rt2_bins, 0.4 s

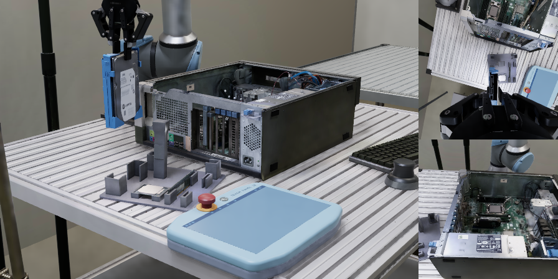R 416 -436 299, -1 -3 -100, 97 25 -2, 24. Camera 1328 -1275 496, -60 74 -30, 78 63 0

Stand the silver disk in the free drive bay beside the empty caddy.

0 139 165 162 128 128 122 255
